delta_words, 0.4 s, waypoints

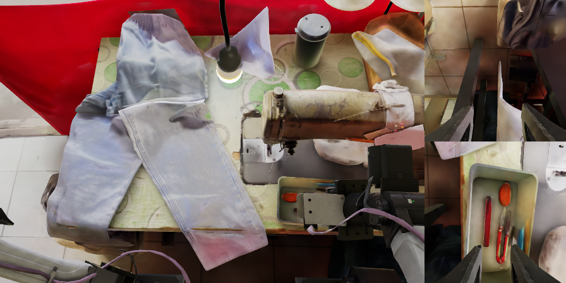R 179 724 162, -31 92 26, -1 -27 96, 22. L -550 864 144, 28 96 -2, 4 1 100, 39. Camera 859, -6 92 39, 100 6 0

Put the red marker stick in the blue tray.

R right 0 open 1 L left 5 up 2 away 1 tipleft 1 open 1
